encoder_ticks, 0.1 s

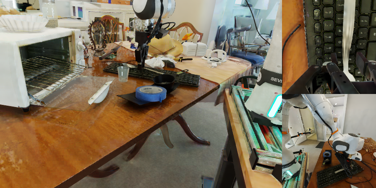R joints -3 23 -16 -129 11 151 -28, 510 -180 40, 0 0 -100, 1 100 0, 35. Camera 255 670 307, 25 -87 -42, -95 -31 6
2014,2306,1869,582,2178,3764,1734,35

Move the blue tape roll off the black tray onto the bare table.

2022,2282,1859,582,2164,3741,1742,34
